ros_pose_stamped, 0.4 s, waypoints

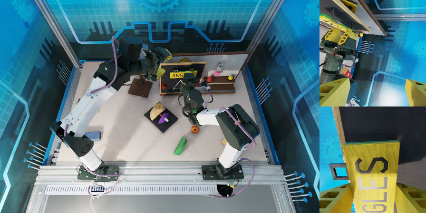R 439 -140 236, 99 4 9, 9 2 -100, 45. L 342 -25 427, 49 -76 -42, 22 -35 91, 64. Camera -158 -4 961, 50 0 -87, -1 -100 -1
right_pose: {position: {x: 0.4385, y: -0.1396, z: 0.2359}, orientation: {x: -0.482, y: 0.470, z: -0.509, w: 0.537}}
right_gripper: {position: 0.0449}
left_pose: {position: {x: 0.3417, y: -0.0248, z: 0.4269}, orientation: {x: 0.808, y: 0.236, z: 0.154, w: 0.518}}
left_gripper: {position: 0.0639}

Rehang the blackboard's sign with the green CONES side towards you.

right_pose: {position: {x: 0.3343, y: -0.0949, z: 0.2619}, orientation: {x: -0.556, y: 0.350, z: -0.392, w: 0.644}}
right_gripper: {position: 0.0346}
left_pose: {position: {x: 0.2251, y: 0.0248, z: 0.4282}, orientation: {x: 0.856, y: 0.103, z: 0.090, w: 0.499}}
left_gripper: {position: 0.0748}
